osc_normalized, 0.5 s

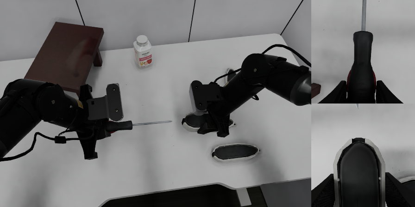R 288 -121 150, 1 39 -92, 100 -7 -3, 50. L 279 125 191, 20 -29 -94, -98 -5 -19, 32. Camera 29 29 693, 52 -6 -86, -11 -99 0

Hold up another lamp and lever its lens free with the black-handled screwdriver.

[0.003, 0.003, 0.000, 0.000, 0.000, 0.000, 0.29, 0.001, 0.002, 0.002, 0.001, 0.002, -0.001, 0.64]
